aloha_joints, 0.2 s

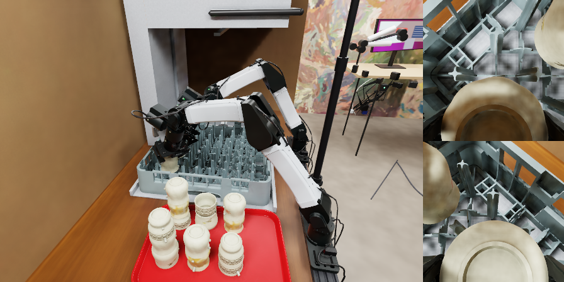R joints 15 120 95 -24 -18 -25, 515 -44 132, 49 48 -73, 72 -69 3, 73. L joints -15 130 117 -52 12 27, 514 66 129, 35 -33 -88, -70 -72 -1, 68. Camera 207 764 624, 17 -85 -49, -98 -19 -2
[-0.262, 2.262, 2.040, -0.902, 0.214, 0.465, 0.72, 0.267, 2.096, 1.656, -0.426, -0.310, -0.436, 0.78]

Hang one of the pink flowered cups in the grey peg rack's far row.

[-0.263, 2.307, 2.043, -0.899, 0.212, 0.475, 0.28, 0.263, 2.162, 1.662, -0.416, -0.325, -0.452, 0.34]
